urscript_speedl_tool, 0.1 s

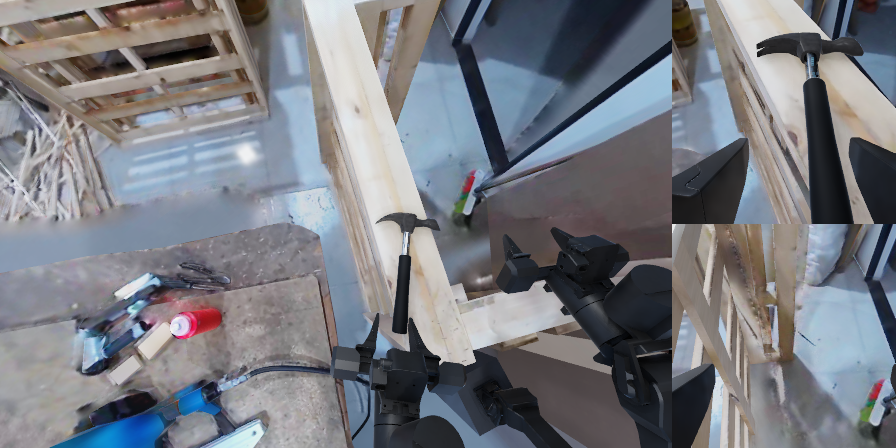R 347 508 102, -13 54 83, 99 1 15, 86. L 94 501 -42, 12 50 86, 99 -1 -13, 50. Camera 856, 0 97 24, 100 0 0

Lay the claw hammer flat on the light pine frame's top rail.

halt
